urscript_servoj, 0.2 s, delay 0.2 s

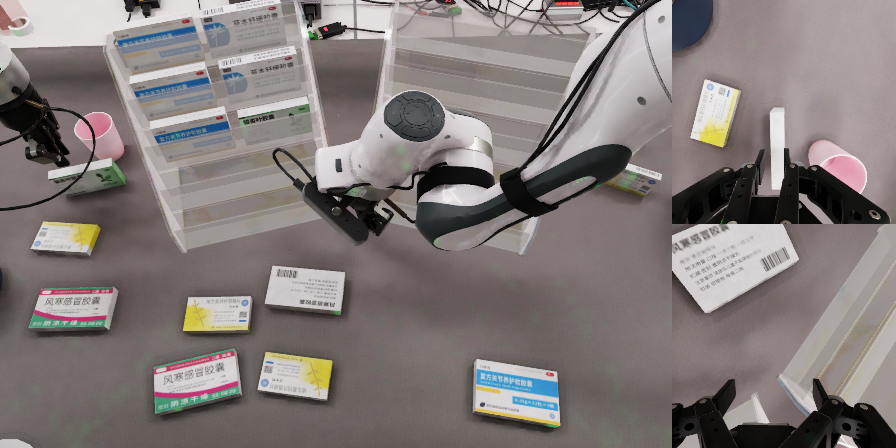R joints 16 44 33 -107 -55 158 -54, 451 16 54, 22 27 -94, 58 74 35, 88. L joints -24 16 26 -128 -10 144 -95, 551 545 113, 3 1 -100, 97 25 3, 25. Camera -23 2 799, 52 3 -86, 0 -100 -4
servoj([0.2803, 0.7641, 0.5743, -1.8662, -0.9587, 2.7525, -0.9481]) # right
rq_move(0) # right
servoj([-0.4115, 0.2840, 0.4462, -2.2407, -0.1763, 2.5157, -1.6657]) # left
rq_move(182) # left

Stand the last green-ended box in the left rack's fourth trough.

servoj([0.2843, 0.7886, 0.5721, -1.8527, -0.9556, 2.7505, -0.9547]) # right
servoj([-0.4086, 0.2867, 0.4416, -2.2411, -0.1821, 2.5219, -1.6625]) # left
rq_move(184) # left
